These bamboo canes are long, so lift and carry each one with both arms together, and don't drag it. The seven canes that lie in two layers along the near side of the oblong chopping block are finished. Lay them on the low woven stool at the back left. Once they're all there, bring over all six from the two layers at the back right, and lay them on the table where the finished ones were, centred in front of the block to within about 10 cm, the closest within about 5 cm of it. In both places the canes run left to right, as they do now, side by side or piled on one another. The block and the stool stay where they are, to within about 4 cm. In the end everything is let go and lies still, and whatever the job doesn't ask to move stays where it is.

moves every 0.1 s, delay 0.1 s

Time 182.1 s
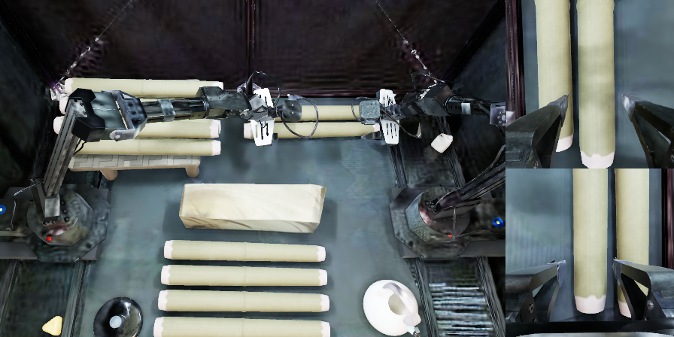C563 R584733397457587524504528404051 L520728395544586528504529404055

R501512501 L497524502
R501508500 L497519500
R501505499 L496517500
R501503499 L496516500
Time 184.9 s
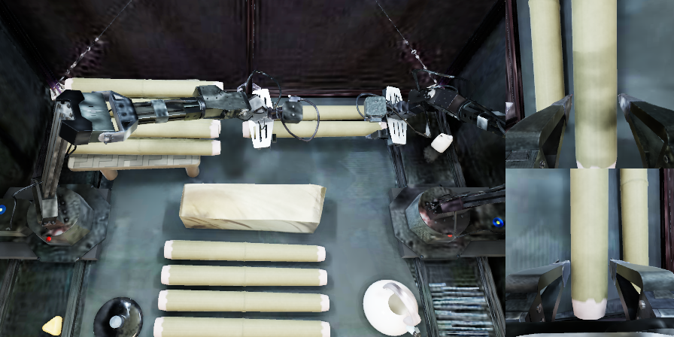C563 R582718384458588521502523403043 L518718383541588525502527404048

R485474433 L484467434498501498490
R483480438500500500490 L481472439498501498490
R481484445 L480477445
R482487454500500500490 L480481454498500499490
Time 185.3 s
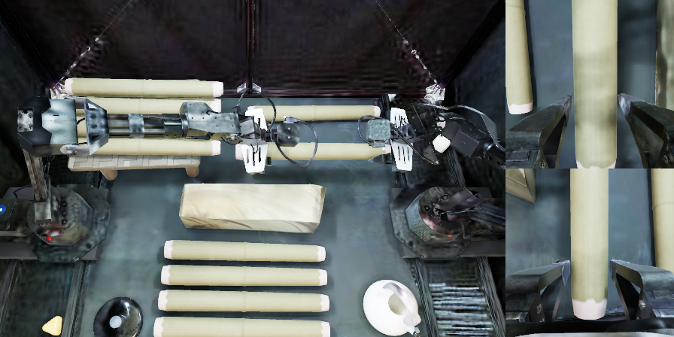C563 R577710361459589519500521402043 L513711361541588522501524403047

R482490459 L480481460
R481491463 L479484464498500499490
R480492465501499500490 L479486465
R477492466 L476487465499501498490
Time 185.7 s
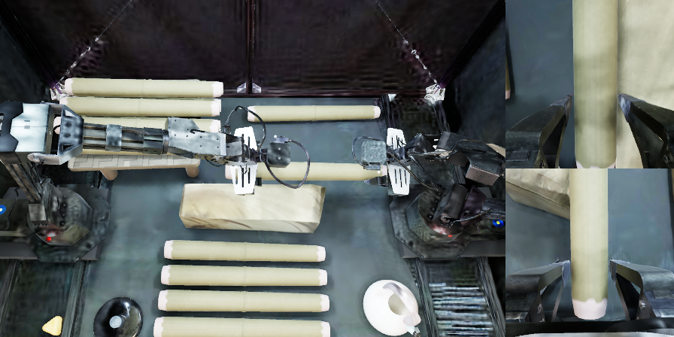C563 R571708346459589518498519402043 L507707347542589519501521402047

R475490464501498500490 L474488464
R469491457 L467489458499501499490
R463492451500498499490 L462490452
R457493444 L455492446499501500490
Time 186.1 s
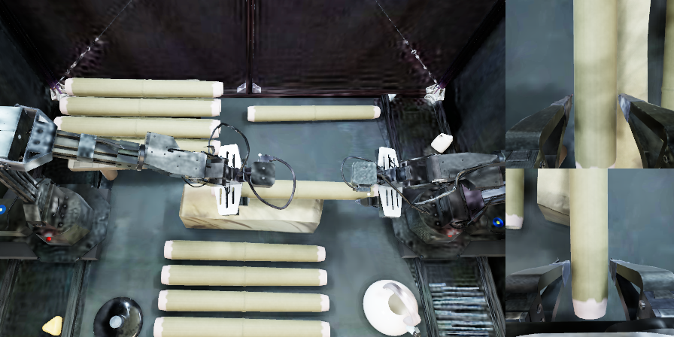C563 R562706331459589517497518402043 L497704332543588518501519402047

R453494441501498499490 L451493444499501500490
R452498440500499500490 L450498444499502500490
R452502441 L450503446
R458509449 L457511453500502501490
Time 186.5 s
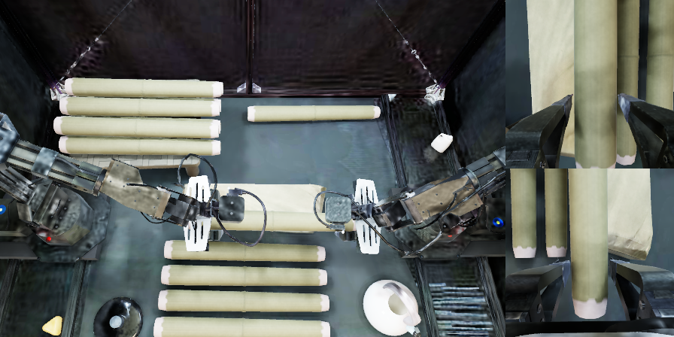C563 R547706311460590518497518402043 L482704312544589515501517401047

R464515455 L463517460
R474522467 L473526472
R481527476 L480532480
R490529484 L488535489
